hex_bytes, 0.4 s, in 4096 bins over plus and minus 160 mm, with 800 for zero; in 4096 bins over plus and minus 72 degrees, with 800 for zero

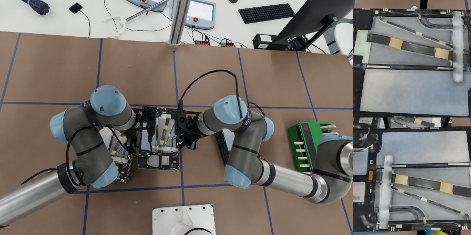R 157 783 236, -24 97 1, 2 -1 100, 0. L -15 797 236, 24 97 -1, -1 -1 -100, 88. Camera 980, 16 92 37, 99 -17 0

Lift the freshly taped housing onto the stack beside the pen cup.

8FE7C7880808808812FFF6E381E7F47F97FB807000
